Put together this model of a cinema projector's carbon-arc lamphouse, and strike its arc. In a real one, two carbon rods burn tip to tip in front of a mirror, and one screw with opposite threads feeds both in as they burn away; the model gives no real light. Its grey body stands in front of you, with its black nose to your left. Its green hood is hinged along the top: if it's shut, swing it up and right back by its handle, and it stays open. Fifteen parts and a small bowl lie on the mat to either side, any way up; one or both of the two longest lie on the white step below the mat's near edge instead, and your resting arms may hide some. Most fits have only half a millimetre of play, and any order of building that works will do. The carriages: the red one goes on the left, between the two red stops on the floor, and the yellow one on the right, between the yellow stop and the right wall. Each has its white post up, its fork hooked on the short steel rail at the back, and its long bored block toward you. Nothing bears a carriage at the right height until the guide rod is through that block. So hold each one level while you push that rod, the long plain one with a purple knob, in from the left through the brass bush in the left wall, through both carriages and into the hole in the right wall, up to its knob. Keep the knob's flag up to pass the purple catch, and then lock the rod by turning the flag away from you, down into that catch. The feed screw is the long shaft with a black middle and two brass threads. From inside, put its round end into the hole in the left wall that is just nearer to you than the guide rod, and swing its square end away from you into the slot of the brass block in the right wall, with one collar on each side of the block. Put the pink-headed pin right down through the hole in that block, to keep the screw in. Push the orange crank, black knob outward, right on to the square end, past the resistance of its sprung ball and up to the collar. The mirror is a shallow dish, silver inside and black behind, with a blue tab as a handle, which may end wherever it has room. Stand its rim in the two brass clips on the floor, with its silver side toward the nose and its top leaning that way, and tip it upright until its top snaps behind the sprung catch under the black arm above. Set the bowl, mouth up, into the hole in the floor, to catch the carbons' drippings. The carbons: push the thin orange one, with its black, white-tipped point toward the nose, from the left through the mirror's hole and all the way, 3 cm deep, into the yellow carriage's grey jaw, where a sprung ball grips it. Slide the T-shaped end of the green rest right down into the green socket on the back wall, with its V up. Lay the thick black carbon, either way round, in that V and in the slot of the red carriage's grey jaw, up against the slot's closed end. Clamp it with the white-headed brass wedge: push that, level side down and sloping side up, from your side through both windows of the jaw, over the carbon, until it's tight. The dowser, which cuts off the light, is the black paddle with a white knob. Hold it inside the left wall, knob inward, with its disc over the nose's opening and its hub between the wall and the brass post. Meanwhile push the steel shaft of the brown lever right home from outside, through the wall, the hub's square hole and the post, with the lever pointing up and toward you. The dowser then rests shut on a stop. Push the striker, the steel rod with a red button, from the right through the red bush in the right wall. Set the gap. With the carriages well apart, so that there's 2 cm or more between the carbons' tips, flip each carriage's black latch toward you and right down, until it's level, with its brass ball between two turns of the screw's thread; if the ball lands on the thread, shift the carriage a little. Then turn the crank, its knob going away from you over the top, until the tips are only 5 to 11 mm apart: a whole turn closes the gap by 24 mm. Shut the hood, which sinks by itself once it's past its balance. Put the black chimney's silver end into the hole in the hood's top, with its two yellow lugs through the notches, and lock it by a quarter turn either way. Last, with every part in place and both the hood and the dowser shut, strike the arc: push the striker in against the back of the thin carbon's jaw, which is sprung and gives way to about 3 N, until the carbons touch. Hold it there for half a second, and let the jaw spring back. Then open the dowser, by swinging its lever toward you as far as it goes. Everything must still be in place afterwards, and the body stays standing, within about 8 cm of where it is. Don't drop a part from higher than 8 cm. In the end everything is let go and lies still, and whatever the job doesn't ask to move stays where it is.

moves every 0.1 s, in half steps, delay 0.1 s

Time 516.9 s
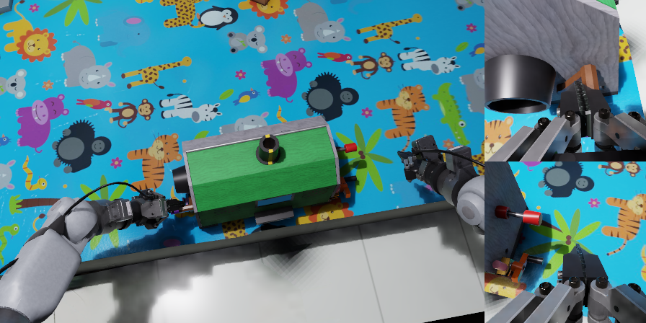C570 R592792366476576560593499538000e661701252 L465817341566569531519525405000e400717240

L502510490
L502510488
L502510488
L502510488
L502508490
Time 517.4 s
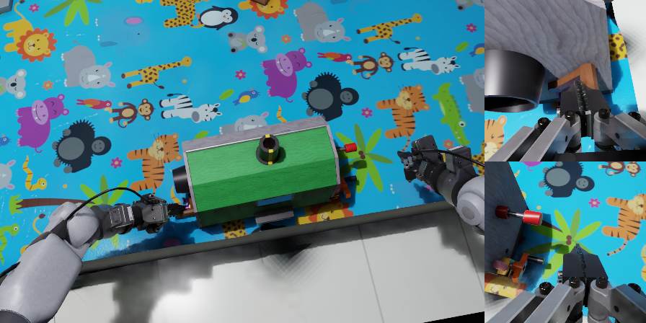C570 R592792366476576560593499538000e661701252 L465819339566569531519525405000e400717240

L502510490
L501510492
L501510492
L501512494
L501514494
